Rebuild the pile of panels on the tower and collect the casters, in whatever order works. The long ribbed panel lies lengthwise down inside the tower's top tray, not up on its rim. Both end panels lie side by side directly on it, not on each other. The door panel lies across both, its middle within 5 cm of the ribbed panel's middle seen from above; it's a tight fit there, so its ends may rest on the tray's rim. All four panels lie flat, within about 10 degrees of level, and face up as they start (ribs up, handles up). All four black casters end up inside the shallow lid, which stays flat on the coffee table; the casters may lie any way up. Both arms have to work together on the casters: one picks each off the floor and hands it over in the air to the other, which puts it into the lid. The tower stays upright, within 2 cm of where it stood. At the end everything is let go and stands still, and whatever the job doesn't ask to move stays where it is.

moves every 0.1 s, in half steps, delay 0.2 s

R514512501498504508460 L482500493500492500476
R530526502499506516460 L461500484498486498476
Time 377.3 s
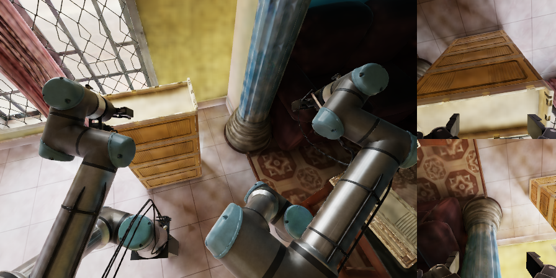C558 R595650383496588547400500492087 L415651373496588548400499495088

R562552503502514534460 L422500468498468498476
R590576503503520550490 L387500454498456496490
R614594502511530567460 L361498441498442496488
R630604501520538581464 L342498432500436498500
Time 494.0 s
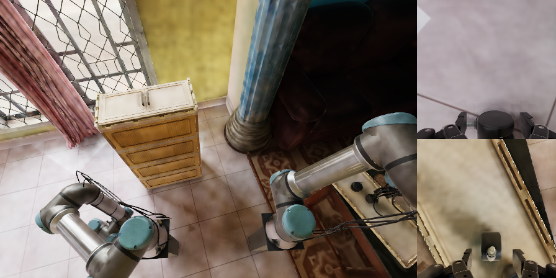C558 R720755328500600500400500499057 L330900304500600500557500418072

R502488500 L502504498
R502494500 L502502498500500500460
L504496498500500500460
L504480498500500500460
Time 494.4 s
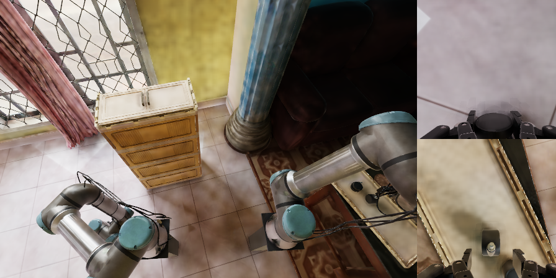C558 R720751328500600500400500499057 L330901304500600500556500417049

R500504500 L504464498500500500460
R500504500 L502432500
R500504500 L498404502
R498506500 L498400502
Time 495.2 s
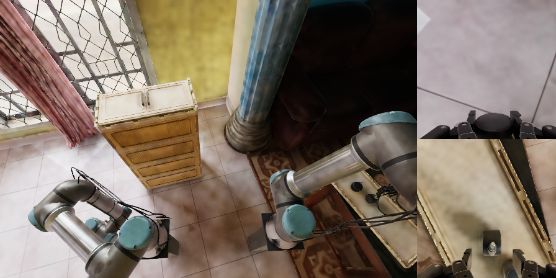C558 R720751328500600500400500499057 L331889304500600500556500417049

L498484500
L498492500
hold
hold
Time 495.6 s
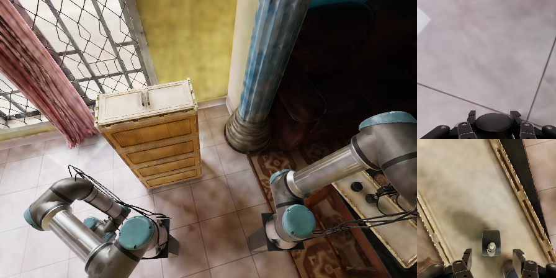C558 R720751328500600500400500499057 L331884304500600500556500417049

hold
L500504500
L500504500
L500504500
L502504500
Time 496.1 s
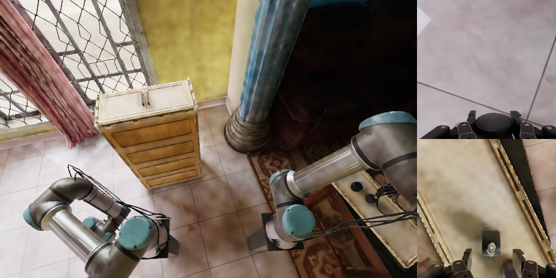C558 R720751328500600500400500499057 L330884304500600500556500417049

hold
hold
hold
hold
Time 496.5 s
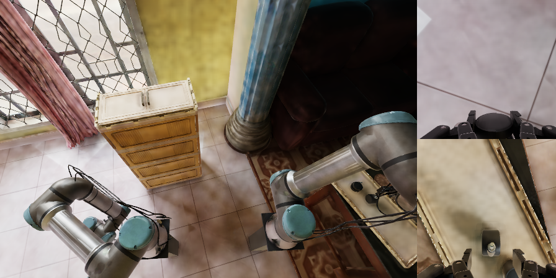C558 R720751328500600500400500499057 L331884304500600500556500417049

hold
R482502509498492506507 L515500513504510500490
R465504516497482514507 L529500527508520500490
R424510534494460530507 L563502557518542503490
R388514550490442543507 L590502581526560505490
R353518564491426557500 L620500606534580506490
R330520573493416564500 L641498623541594510490
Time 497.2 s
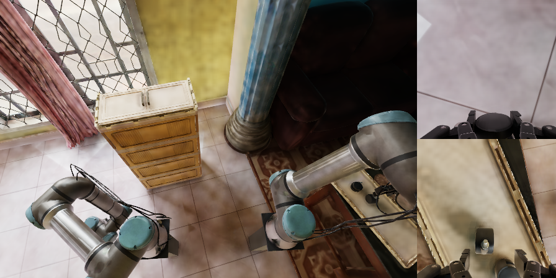C558 R716751329495600498400494492063 L334885307500600503549503413049

R310522578498412572500 L653492630545602512490
R298520580500410578500 L659488632547608514490
R290522581504414582500 L661484630549610518490
R286524579504418584500 L663480628549610520490
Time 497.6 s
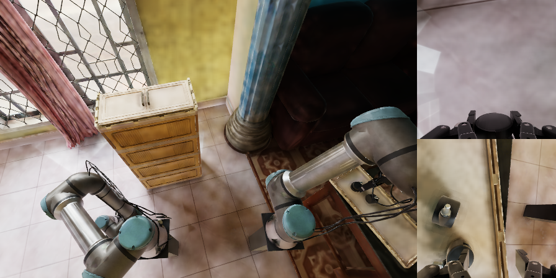C558 R697754338472595490413470461064 L350885321501598519515519403049

R284528577502432584500 L663476624551610523490
R282534575498444582500 L662472620553608525490
R281542571488462577500 L662468616555608527490
R281550567478478571500 L662464612560606529490
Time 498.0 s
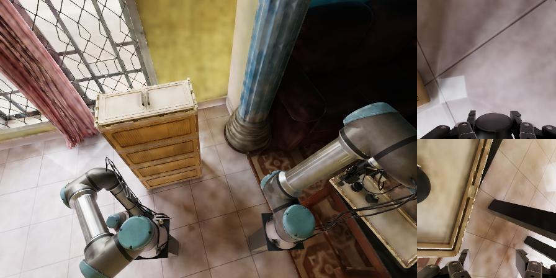C558 R672757348447581477446446436064 L369883337506593537469537413049

R283558563465492562500 L664460608562604531490
R285564561455502556500 L664458604564602533490
R285570557444508547500 L665454600566598535490
R287576555436512541500 L669450595570596536490
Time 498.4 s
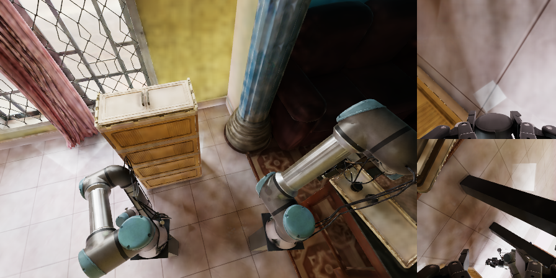C558 R645763356428560464473428436064 L388879351517583554432549446049

R286580551428514534500 L675446591574592536490
R288582549423516528500 L681440587576590536490
R288586547421518522500 L690432580580586536490
R288588547419518518500 L700424574584582534490
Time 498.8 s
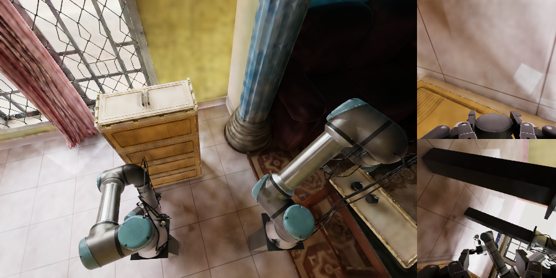C558 R620771364418536455485411457064 L408873363530569566411546492049

R290590545417518514500 L709412561583574526490
R290592545416518510500 L719404549581568518490
R290594543416518508500 L722394535566558505490
R290594541416518504500 L723388523554550495490
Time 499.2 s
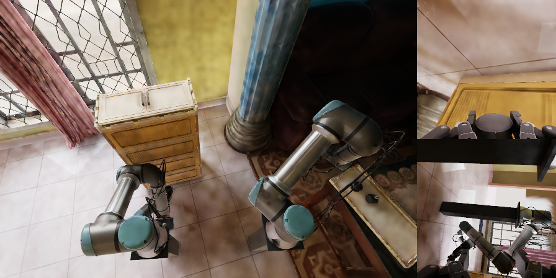C558 R595782370412513454491401489064 L432865373546551573411528536049

R290596541414520502500 L721382513533542484490
R290598539412520501500 L721378507517536479490
R300596536414520500500 L719372505499532474490
R309594534416520498500 L716370503485528475490
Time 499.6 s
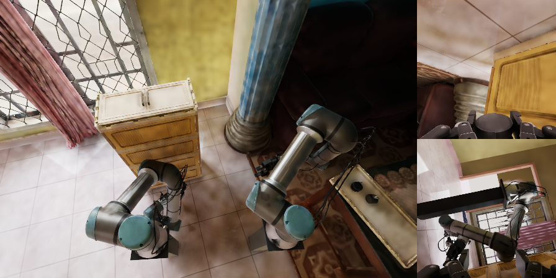C558 R570793375409496460494403525064 L458852377562533571422517560049

R341578528428518498500 L714368501473524475490
R371566523440516497500 L712366499463520480490
R415544512460510498500 L710362497457514484490
R446528507474506499500 L708362495453510488490
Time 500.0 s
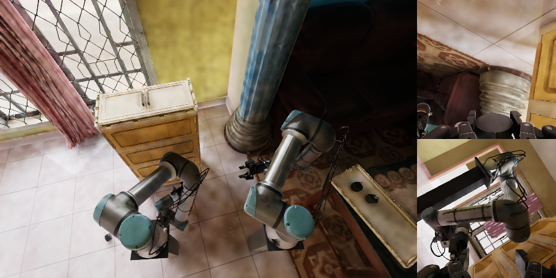C558 R545805380405483472497419559064 L487835377575529560433529569049

R470516502486504501500 L696368494454504492490
R484508501492502500500 L682374491458500494490
R492504498 L648394490466496498490
R496504498 L618414492472496499490
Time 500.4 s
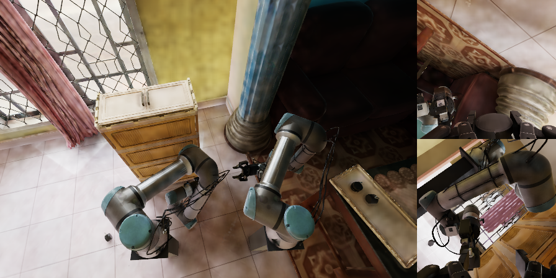C558 R539808381405481476498425566064 L509821377578536551437543565049

L578440494482496501490
L548462496490498501490
L526478499
L514488499
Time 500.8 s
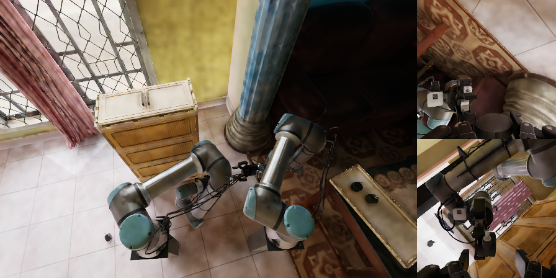C558 R539808381405481477499426568064 L524810377578541548437551558049

L506494500
L504496502
hold
hold
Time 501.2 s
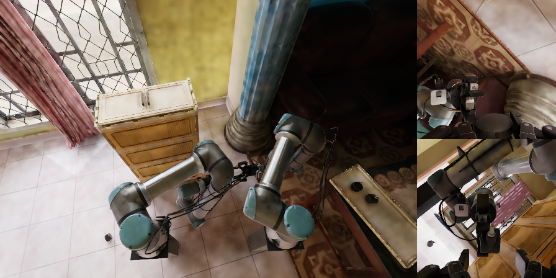C558 R538808381405481477499426568064 L527809376577542547437552557049

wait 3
R484494497
R468490492
R439484483
R413478474
R408478473
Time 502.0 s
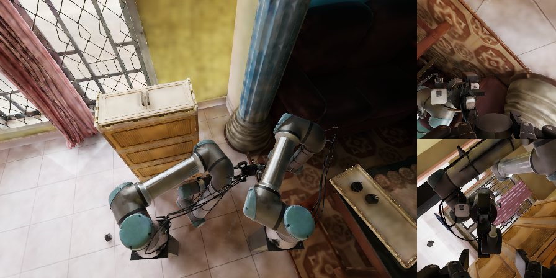C558 R537808381405481477499426567064 L527808377577542547437552557049

R413478474
R435484481
R459490488
R476494493500500500460
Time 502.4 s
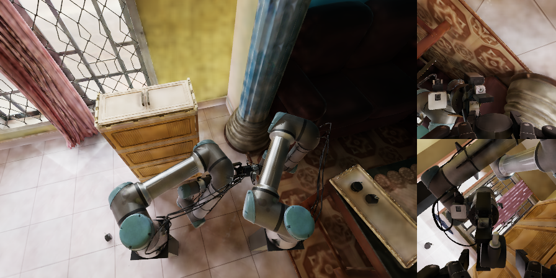C558 R527805378405481477499426567064 L527808377577542547437552557049

R488498497500500500460
R494498498500500500460
R496498498
R498500498500500500460
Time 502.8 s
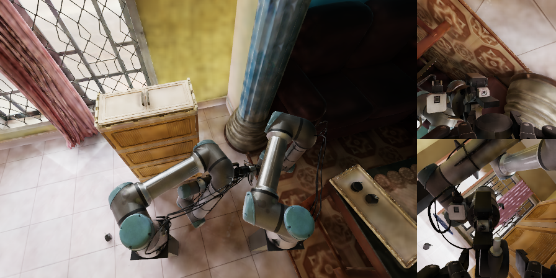C558 R523805377405481477499426567059 L527808376577542547437552557049

R498500500500500500461
R498500498500500500464
R498500498500500500464
R500500498500500500464 L500498500500500500523
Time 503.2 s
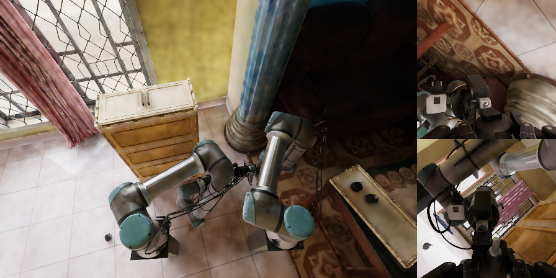C558 R523804377405481477499426567037 L527808376577542547437552557049

L500498500500500500523
L500498500500500500523
L502498500500500500523
R518504503 L488490491500500500522
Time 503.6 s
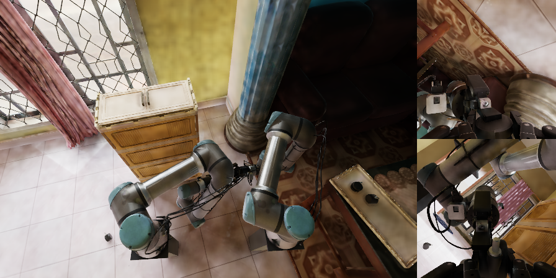C558 R523804377404481477499426567036 L527808376577542547437552557049

R538508508 L473482481500500500506
R581500508510496501490 L438480471502500500493
R616492504522492503490 L408482463506500500493
R653466484544482504490 L375524474518500499493
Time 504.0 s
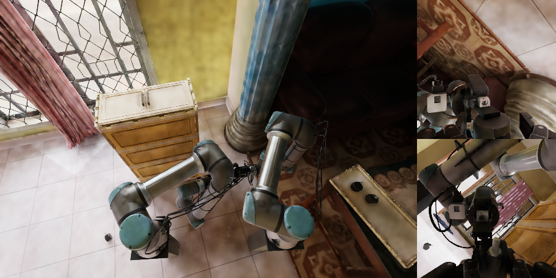C558 R525804377405481477499426567036 L525808375577542547437552557071

R683440469562474505490 L353566490530500500490
R702420452574470506490 L334602505540498502500
R713408441580468506490 L325628515550496505500
R721404435580468506490 L315640516553492511500
